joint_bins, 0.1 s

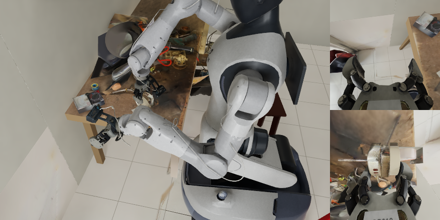R joints 29 -95 -64 -82 -57 -44 -17, 438 -61 94, 0 0 -100, 49 87 0, 70. L joints 78 -75 -84 -105 71 1 -60, 561 248 164, 81 -12 -57, -15 -99 -1, 126. Camera 180 873 1008, 10 -68 -72, -99 -15 0

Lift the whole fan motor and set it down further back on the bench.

122 127 126 142 128 123 125 59 128 128 128 128 128 128 128 255
